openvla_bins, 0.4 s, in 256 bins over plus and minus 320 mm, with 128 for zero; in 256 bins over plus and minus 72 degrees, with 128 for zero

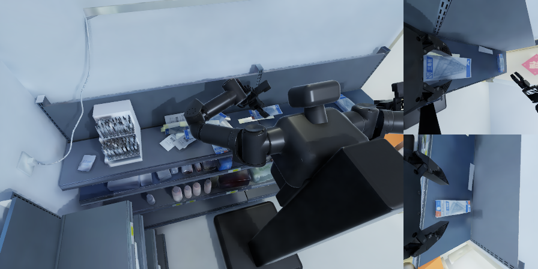R 1004 -185 1265, -21 -19 96, 96 -24 16, 103. L 390 -138 1246, 70 34 63, 15 79 -59, 76. Camera 1027, 0 -60 -80

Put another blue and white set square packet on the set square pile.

128 128 128 128 128 128 255 144 128 120 129 132 127 155
